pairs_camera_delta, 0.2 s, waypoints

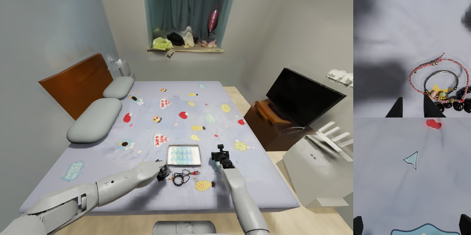R 357 302 926, 9 -12 99, 99 -9 -10, 89. L -94 442 815, 1 65 76, 80 -47 38, 20. Base. Camera 952, 0 -71 -70

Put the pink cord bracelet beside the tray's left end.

R: position x=+0 y=+0 z=+0 rotation rx=-0.2 ry=-0.1 rz=-0.1 grip=-1 | L: position x=+0 y=+7 z=+4 rotation rx=+0.1 ry=+0.0 rz=-0.1 grip=+1 | base forward=+0 left=+0 turn_left=+0.0
